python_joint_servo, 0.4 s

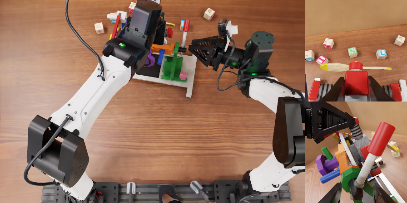R joints 1 106 52 43 -66 18, 425 -89 199, 39 92 -8, 79 -38 -48, 34. L joints -29 104 88 -20 -14 -11, 487 39 243, 81 -17 -57, -19 -98 2, 24. Camera 37 35 886, 30 0 -95, -1 -100 -1
right.servo_j([0.009, 1.854, 0.905, 0.743, -1.154, 0.310])
right.gripper.move(0.034)
left.servo_j([-0.498, 1.810, 1.530, -0.347, -0.238, -0.192])
left.gripper.move(0.024)

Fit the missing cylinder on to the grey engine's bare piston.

right.gripper.move(0.033)
left.servo_j([-0.500, 1.818, 1.517, -0.348, -0.240, -0.184])
left.gripper.move(0.021)
